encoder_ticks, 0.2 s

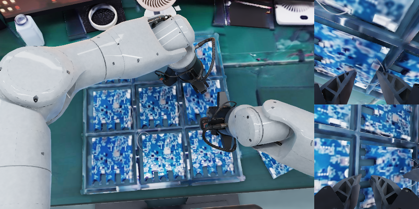R joints -70 -25 36 -130 -11 45 42, 323 -148 29, 35 24 -91, 93 3 37, 20. L joints 6 -85 24 -63 97 -44 23, 434 -133 29, -5 -41 -91, 93 31 -19, 34. Camera 88 24 805, 35 -2 -94, -7 -100 0
1252,1763,2458,572,1921,2562,2526,20,2115,1076,2325,1337,3148,1550,2312,34

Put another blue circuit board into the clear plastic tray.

1253,1769,2463,562,1926,2567,2529,19,2111,1074,2326,1345,3148,1550,2322,34
